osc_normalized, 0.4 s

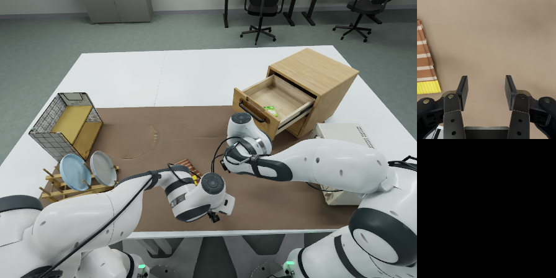R 381 -103 119, 0 0 -100, 35 -94 0, 48. L 207 23 75, 14 6 -99, -90 -40 -15, 61. Camera -123 12 956, 64 0 -77, -2 -100 -2

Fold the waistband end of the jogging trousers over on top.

[0.000, 0.000, 0.000, 0.000, 0.000, 0.000, -0.11, 0.091, 0.040, -0.139, -0.050, 0.095, 0.065, -0.57]
